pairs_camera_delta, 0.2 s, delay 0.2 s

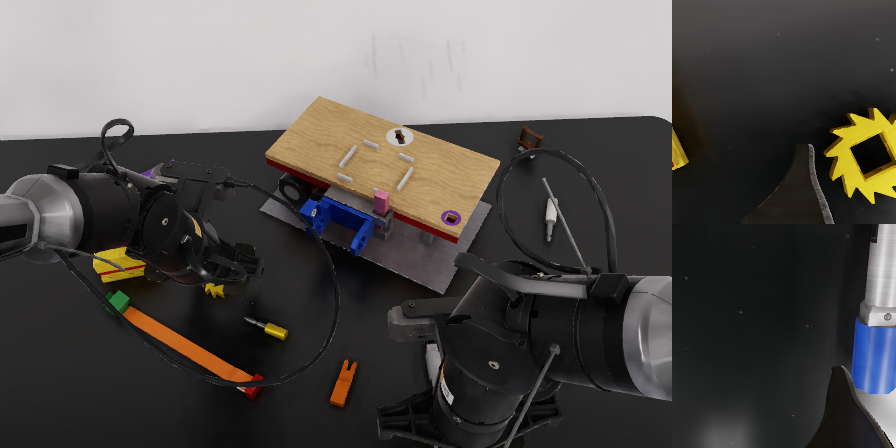R 108 200 506, 3 64 77, 100 -7 2, 35. L -139 57 649, 11 32 94, 98 14 -16, 64. Camera 567, -3 -62 -78

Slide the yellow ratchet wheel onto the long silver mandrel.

R: rotation rx=+0.0 ry=-0.1 rz=-0.1 grip=+1 | L: position x=+0 y=+5 z=+14 rotation rx=+0.3 ry=-0.2 rz=+0.1 grip=+1
